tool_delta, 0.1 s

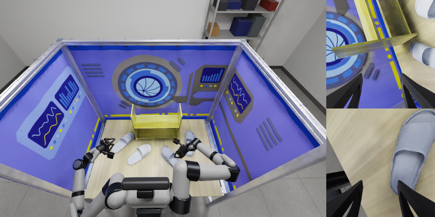R 120 1118 449, -57 82 -11, 51 45 73, 49. L -370 974 490, 53 46 71, -31 89 -35, 54. Camera 1310, 1 76 65, 100 -1 0

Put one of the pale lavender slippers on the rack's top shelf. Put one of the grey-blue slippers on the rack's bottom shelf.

R488509512506519524492 L481524521512502462492
